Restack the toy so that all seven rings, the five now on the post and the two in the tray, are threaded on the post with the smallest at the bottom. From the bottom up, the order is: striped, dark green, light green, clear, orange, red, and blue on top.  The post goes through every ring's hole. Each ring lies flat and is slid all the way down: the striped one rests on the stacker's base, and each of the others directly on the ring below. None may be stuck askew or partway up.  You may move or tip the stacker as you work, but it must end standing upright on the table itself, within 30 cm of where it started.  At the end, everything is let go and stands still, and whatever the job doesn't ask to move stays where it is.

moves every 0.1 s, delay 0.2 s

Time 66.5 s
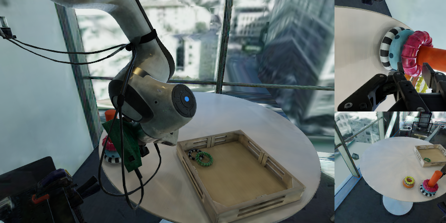C528 R464599378448568551451427548033e435457315

R499498500
R499498500
R499498499
R499498499
R499498499
R495502503
R493506506
R490510509
R489514511
R491513509
R493514507
R495513507
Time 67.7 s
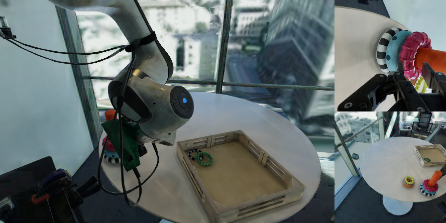C528 R461601380446567551452426547033e436457316

R497510505
R497510505
R497509505
R497510505
R497510505
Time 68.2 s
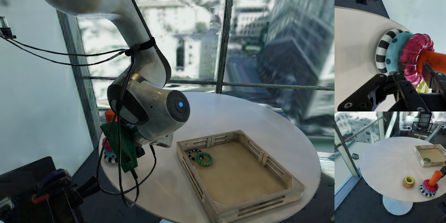C528 R459603381446567551452426547033e437459318

R496511505
R496511505
R497509505
R498508503
R499506503
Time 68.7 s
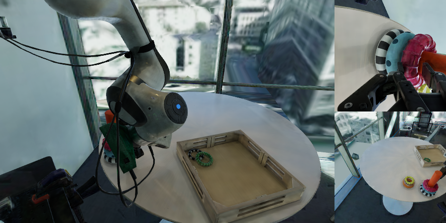C528 R458605383446567551452426547033e438459319

R500505502
R500505502
R500505502
R499504502
R499503501
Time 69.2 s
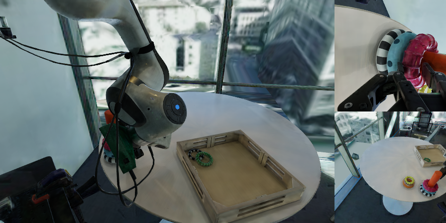C528 R458606383447568551452426547033e438460319

hold
hold
R500500498
R500500498
R499499498
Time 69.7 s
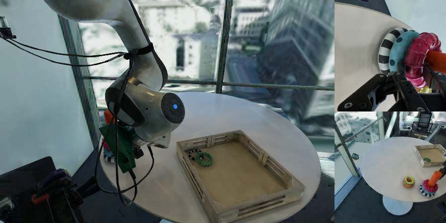C528 R458607384447568551451427548033e438460320

hold
hold
hold
hold
R500499500500500500480
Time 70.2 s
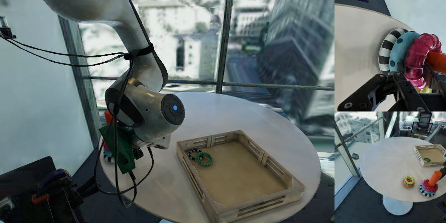C528 R458607383447568551451427548033e439460319

R500499500500500500480
R500500499500500499483
R500501499500500500486
R500501499500500500486
R500501499500500500486
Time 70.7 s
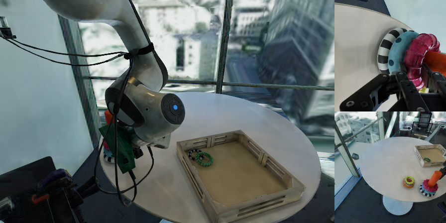C528 R458606384447568551451427547027e438460319

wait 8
R500492500
R499483500
R499471500
R499459500
R499445500
R497434499
R497428497
R496426495
R495430495
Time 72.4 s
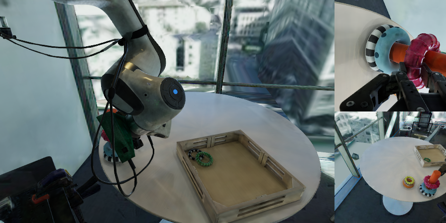C528 R459595385448568552451426546027e430455316

R494435494
R494440495497500501490
R494443495497500502490
R501448496497503502490
R508452496498505502490
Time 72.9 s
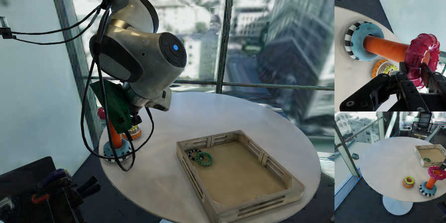C528 R459574385449568553450427546027e415448310

R523466497498509502490
R535479498498513502490
R537487500498513503490
R544493503499515503490
R548496507500516503490
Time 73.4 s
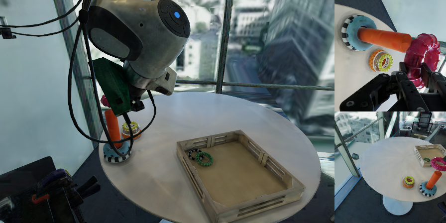C528 R465563384455569556454428551027e408446306

R546498509500515503490
R549500510500516503490
R551501511500517503490
R547501511500516503490
R542511510500513503490
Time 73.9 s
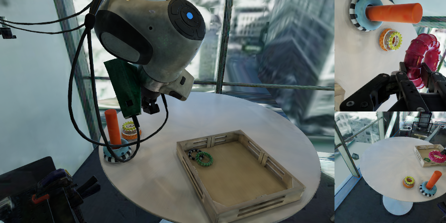C528 R480564383466569564465428559027e413447307

R538521510500511503490
R531523509500509503490
R523531509501505503490
R516536509501502503490
R512536509
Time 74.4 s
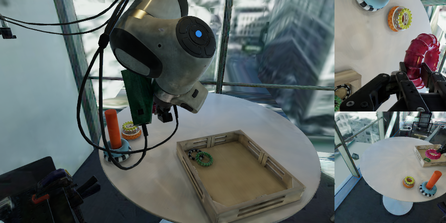C528 R492571384476570568475428565027e421449309

R511539509
R511541510
R510539511
R510541512
R509543513
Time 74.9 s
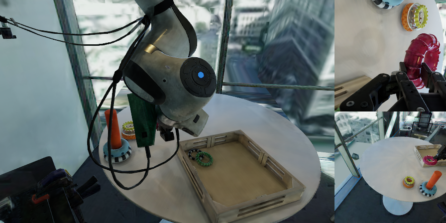C528 R493587383476569568478428566027e432455313

R509540513
R509541514
R510538514
R510534514
R510524514
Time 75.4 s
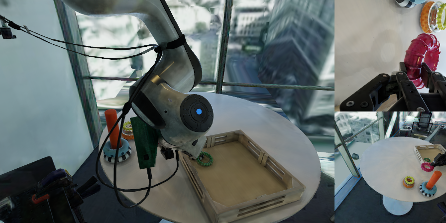C528 R493603383475569568478428566027e443462316

R510520514
R510516513
R509512513
R509510513
R509509512
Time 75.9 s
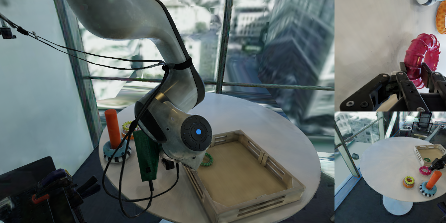C528 R493613383475569568478428566027e449468318

R509508512
R508508512
R508508512
R508508512
R508505512
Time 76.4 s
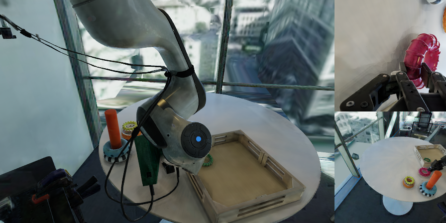C528 R493617383475569568478428566027e452471319

R508502512
R508500512
R508499511
R507500510
R504500507
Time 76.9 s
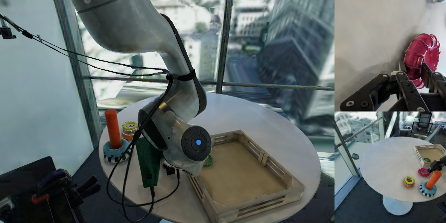C528 R494619384475569568478428565027e453473320

R502500504
hold
hold
hold
hold
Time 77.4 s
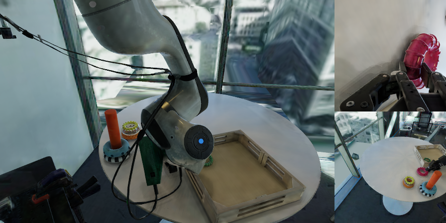C528 R496619386475568569477427564027e454474320

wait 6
R499499499500500500514
R499499499500500500507
R499499499500500500507
R500501497
R499502496
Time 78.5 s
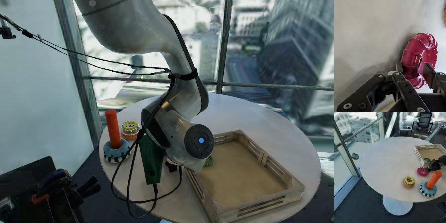C528 R496619387475568569478426564034e454474320

R499502497
R499502498
R498501498
R498501499
hold
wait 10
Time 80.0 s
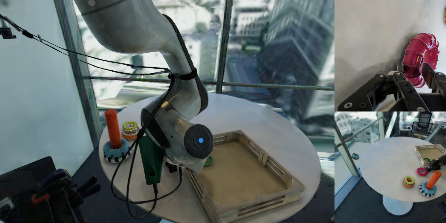C528 R496619386475568569478427565034e453473320

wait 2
R501495494
R503490489
R505482485
R507474483
R502459482502498500500
R496446483502497501500
R480450484502492501500
R466458485502487501500
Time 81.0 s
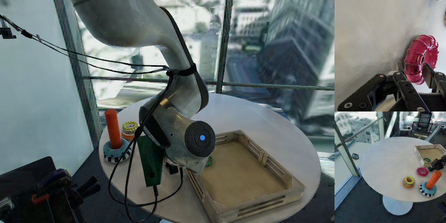C528 R496615381475570567476429566034e451470319

R460469488502485501500
R455478489501483502500
R454483490501482501500
R454485492502481500500
R468486495502486500500
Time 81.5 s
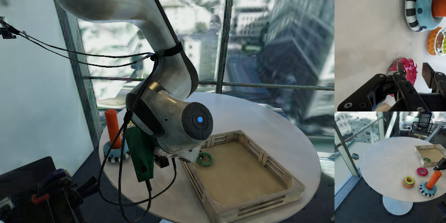C528 R484606376465570562466429561034e442462315

R472488499502488500500
R476490502502489500500
R477492504503490500500
R479493505503491500500
R485494506503493500500
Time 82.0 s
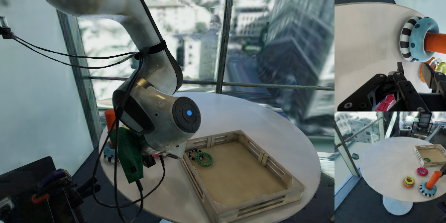C528 R470605374455571555457429556034e438459316

R490495506502495500500
R494495507502497499500
R496496507502498499500
R497497508502498499500
R498498509
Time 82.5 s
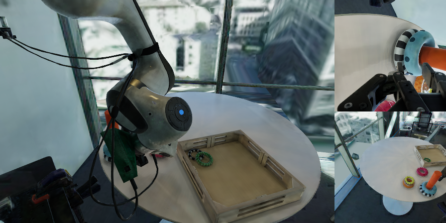C528 R464606375451570552454429553034e438459317

R500498509
R502498508503500498500
R504497507503501498500
R506496507503501499500
R506496507
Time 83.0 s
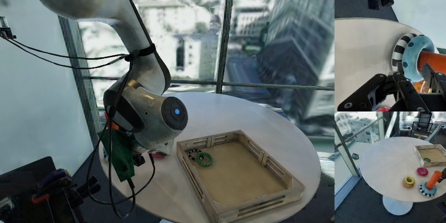C528 R461607376450570551454429553034e437459318

R507495507
R507495507
R507495506
R506496506
R505496504
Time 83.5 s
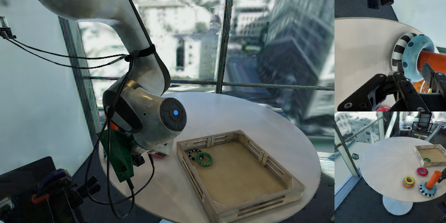C528 R461607376451570552454429552034e437459318

R503497503
R501498501
hold
hold
hold
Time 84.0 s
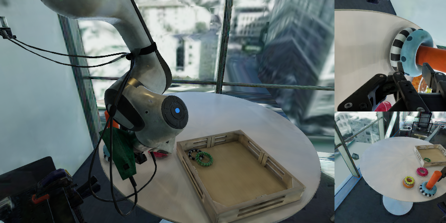C528 R463606378452570553453429552034e437459318

hold
hold
hold
hold
hold
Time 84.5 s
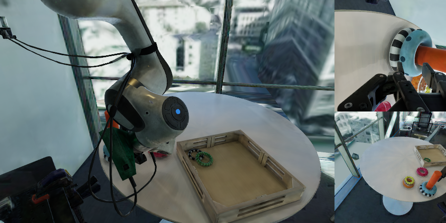C528 R463606378451569553453428551034e438459317

hold
R497506503
R494510506
R494510505
R493514506
R494516505
R495515505
R496515504
R498515504
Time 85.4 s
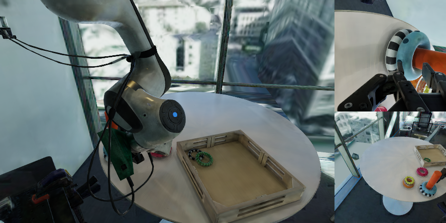C528 R460607380450568554454426550034e439460318

R498514503498500498500
R498515504498500498500
R498515504498500498500
R498515504497500498500
R499513503497500498500
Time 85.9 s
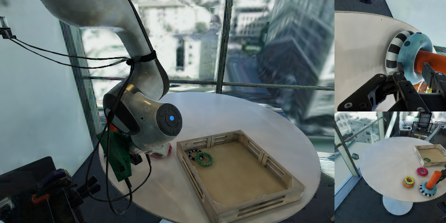C528 R458609381450567555455426550034e440461319

R501511503497500498500
R502510502498500498500
R502509502
R502509502
R502509501498500498500
R501508501
